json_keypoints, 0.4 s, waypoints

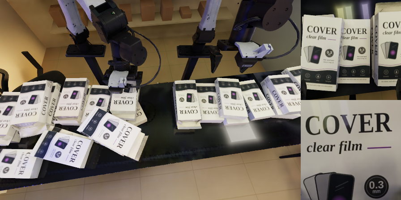R 312 -47 109, 36 0 -93, -2 -100 -1, 92. L 290 320 208, 41 1 -91, 2 -100 -1, 98. Camera 604 51 583, -45 0 -89, 0 100 1
{"right": {"points": [269.0, -46.7, 221.2, 312.9, 9.1, 109.3, 310.5, -103.1, 108.7]}, "left": {"points": [240.5, 317.8, 317.6, 290.9, 260.7, 207.7, 289.0, 378.4, 208.7]}}

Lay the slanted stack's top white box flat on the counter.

{"right": {"points": [268.6, -41.5, 231.8, 315.6, 10.5, 120.5, 312.3, -97.3, 121.0]}, "left": {"points": [243.1, 319.6, 309.9, 287.2, 260.5, 198.3, 286.6, 378.7, 198.1]}}
